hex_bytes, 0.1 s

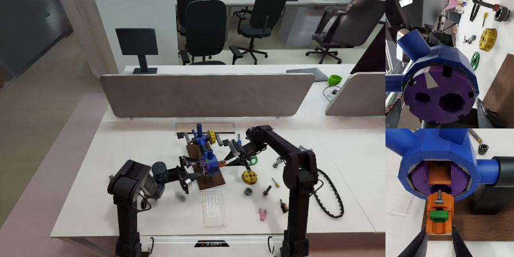R 163 767 478, -82 53 -23, -28 0 96, 25. L 39 752 441, 96 0 26, 7 97 -23, 77. Camera 890, 0 74 67, 100 0 0

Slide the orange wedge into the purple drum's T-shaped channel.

8008008007FC7F67FAFFF80080080080080080094A
